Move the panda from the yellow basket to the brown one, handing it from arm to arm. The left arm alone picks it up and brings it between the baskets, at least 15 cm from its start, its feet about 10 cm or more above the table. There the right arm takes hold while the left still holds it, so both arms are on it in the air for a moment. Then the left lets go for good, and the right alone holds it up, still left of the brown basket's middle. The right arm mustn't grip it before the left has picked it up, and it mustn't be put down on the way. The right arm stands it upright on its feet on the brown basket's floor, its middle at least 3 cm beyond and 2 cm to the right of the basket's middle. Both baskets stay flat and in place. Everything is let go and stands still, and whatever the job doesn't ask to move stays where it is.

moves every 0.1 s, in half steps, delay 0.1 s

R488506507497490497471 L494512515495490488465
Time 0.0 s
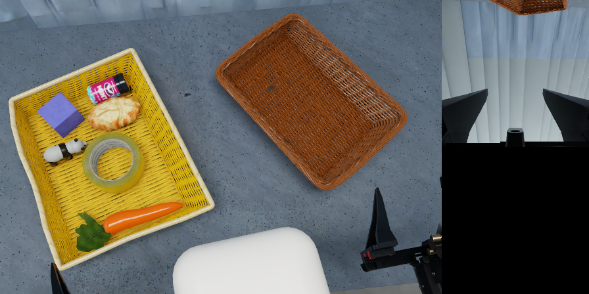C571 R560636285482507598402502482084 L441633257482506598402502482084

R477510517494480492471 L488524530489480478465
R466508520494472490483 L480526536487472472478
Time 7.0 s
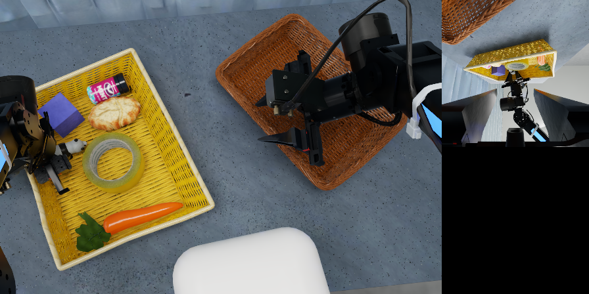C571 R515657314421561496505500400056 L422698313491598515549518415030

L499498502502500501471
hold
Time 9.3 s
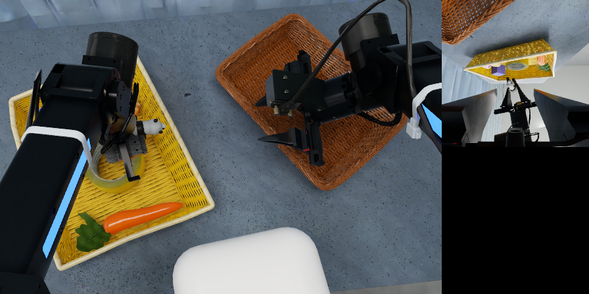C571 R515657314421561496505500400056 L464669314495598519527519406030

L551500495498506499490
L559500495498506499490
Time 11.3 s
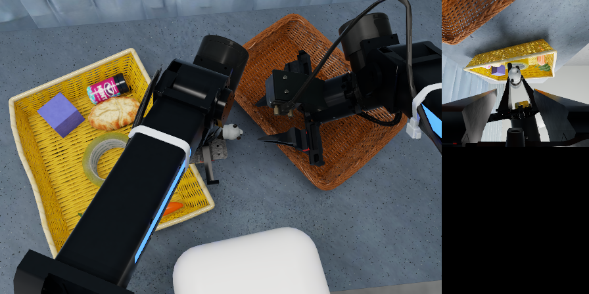C571 R515657314421561496505500400056 L494669313497598519515519403030

R488512497506502502500
R474522495511502505500
R461526498517502507500
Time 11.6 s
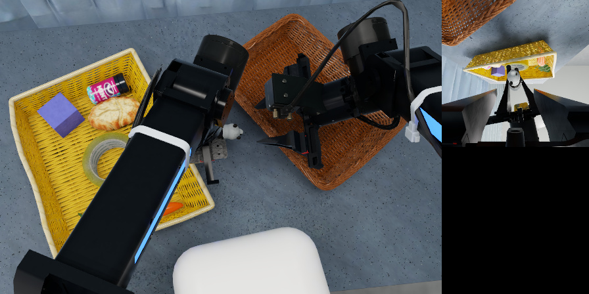C571 R514659313420560497505501400056 L494669313497598519515519403030

R462520504520502510500
R469516508517502507500
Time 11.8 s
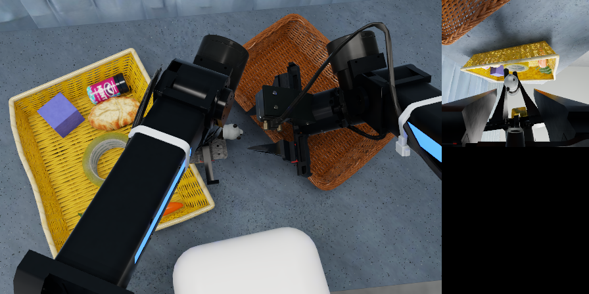C571 R511662312419559499505505400056 L494669313498598519515519403030

R475510510511502505500
R477508508508502502500
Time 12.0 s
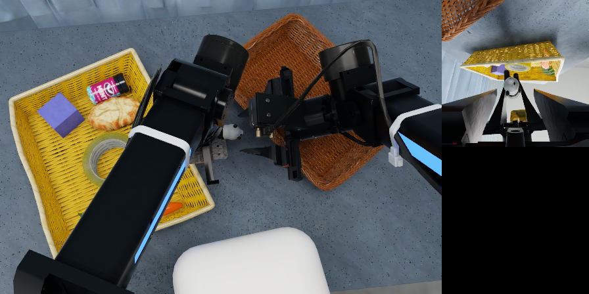C571 R508664312418557502505510401056 L494669313498598519514519403030

R482512506
R484512506
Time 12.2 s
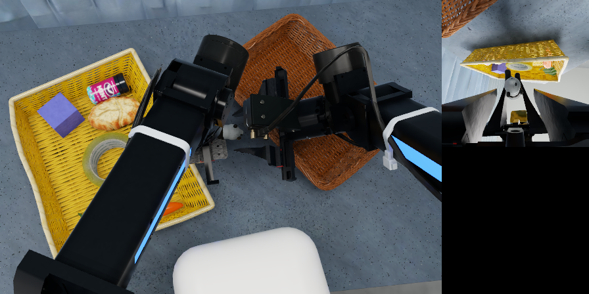C571 R506664312417556503505512401056 L494669313498598519514519403030

R486512507
R486512505502504499500
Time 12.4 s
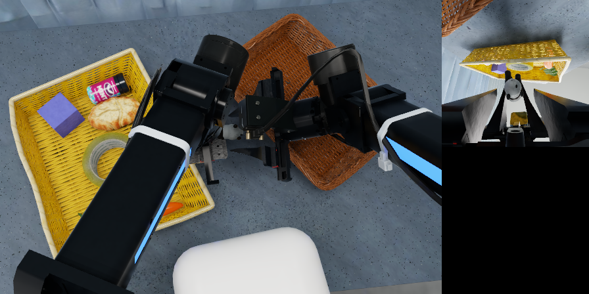C571 R504665312417555503505512401056 L494669313498598519514519403030

R488512505
R490510506
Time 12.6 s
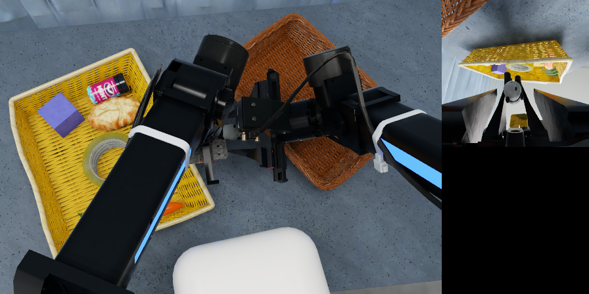C571 R503666312417555503504512401056 L494669313498598519514519403030

R494506507502502499460
R498504506502502499460
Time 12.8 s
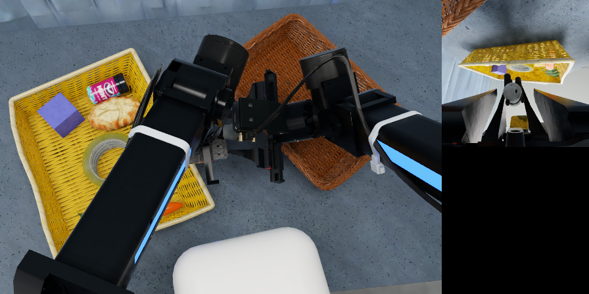C571 R502667313417555504504512401056 L494669313498598519514519403030

R501502504502502499460
R499502502501502498474
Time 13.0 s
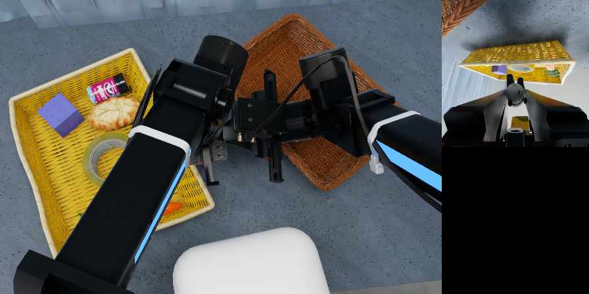C571 R502667313417555504504513401026 L494669313498598518514518403030

R499502502501502498475
R499502502501502498475
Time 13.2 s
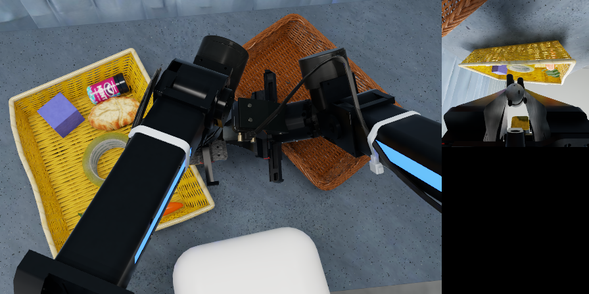C571 R502667313417555504504513401026 L494669313498598518514518403030

hold
hold
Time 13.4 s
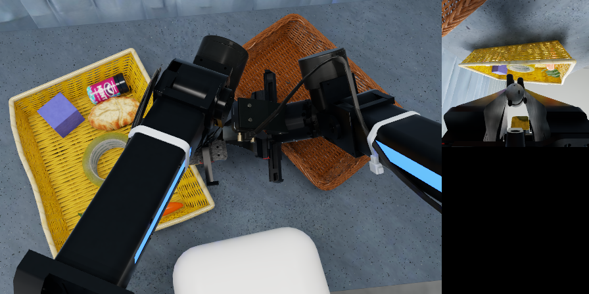C571 R502667313417555504504513401026 L494669313498598518514518403030

hold
hold
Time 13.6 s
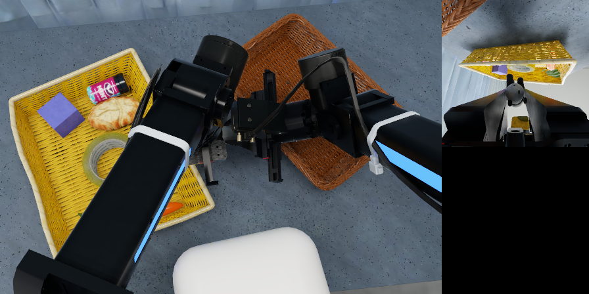C571 R502667313417555504504513401026 L494669313498598518514518403030

L500500500500500500521
L500500500500500500521
L500500500500500500518
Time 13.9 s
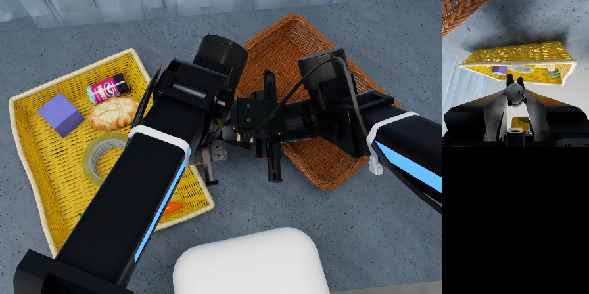C571 R502668313418556505503513401026 L494669313498598518514519403039

R498494499
R498494499
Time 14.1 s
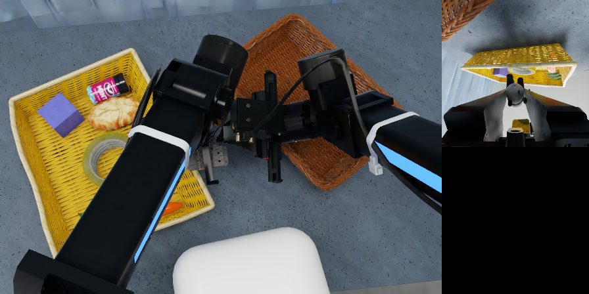C571 R502668313418557506502513401026 L494669313498598519514519403049

R498494499
R499496498
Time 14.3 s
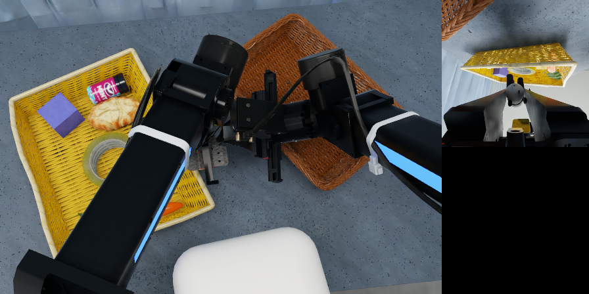C571 R502668313418557505502513401026 L494669313498598519514519403049

L472478490502500501500
L445458481504500501500
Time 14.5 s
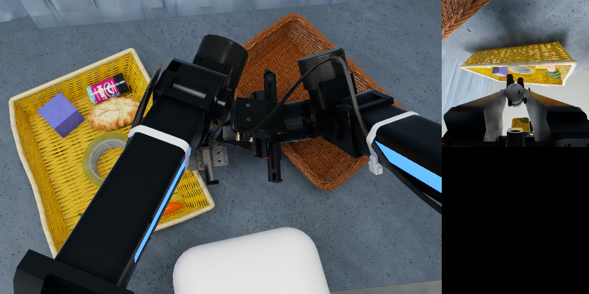C571 R502668313417556505503513401026 L493669313498598519514519403049

L426428474515500504500
L422414467526502505500
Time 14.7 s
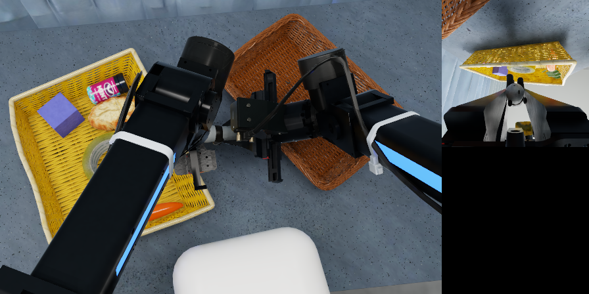C571 R502667313417556505503513401026 L487664310497598520515520403049

L430406461530502506500
L434402462531502506500
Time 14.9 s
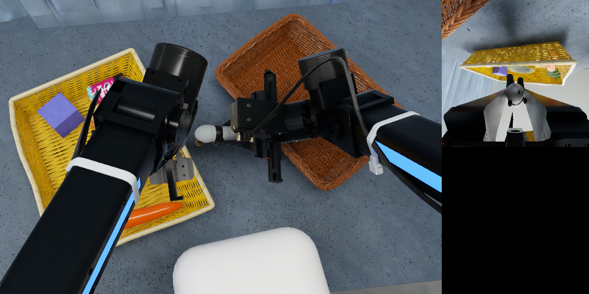C571 R502667313417556505503513401026 L480656305495596527515528405049

L461440477521502506500
L485476496510502503500
